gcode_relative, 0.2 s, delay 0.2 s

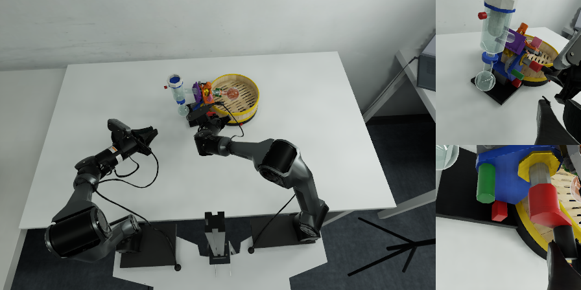R 394 -17 102, 77 -19 -61, 18 -85 50, 15. L 296 200 205, 68 -68 -27, -64 -74 22, 15. Camera -144 -4 924, 46 -1 -89, -6 -100 -1

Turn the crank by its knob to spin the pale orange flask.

T1 G91 G1 X-0.1 Y0.0 Z0.3 A0.0 B0.0 C0.0 S10.6
T2 G91 G1 X0.0 Y0.0 Z0.0 A0.0 B0.0 C0.0 S16.0
